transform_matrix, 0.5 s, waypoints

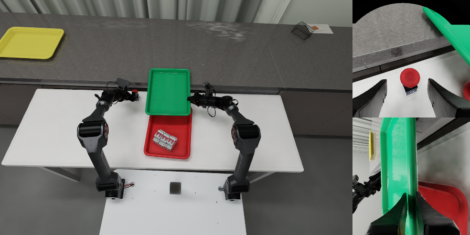R 470 -84 119, 38 81 -44, 0 -48 -88, 11. L 523 267 103, 71 -28 -65, -36 -93 0, 62. Camera -140 9 1001, 48 -1 -87, 1 -100 2
right matrix: 0.924 -0.002 0.382 0.470 -0.337 -0.475 0.813 -0.084 0.180 -0.880 -0.440 0.119; gripper: 0.011
left matrix: 0.603 -0.359 0.712 0.523 -0.230 -0.934 -0.275 0.267 0.764 0.002 -0.646 0.103; gripper: 0.062

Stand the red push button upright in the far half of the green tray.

right matrix: 0.923 -0.005 0.385 0.471 -0.341 -0.476 0.811 -0.086 0.180 -0.879 -0.441 0.118; gripper: 0.000
left matrix: 0.600 -0.368 0.710 0.547 -0.234 -0.930 -0.284 0.250 0.765 0.005 -0.644 0.069
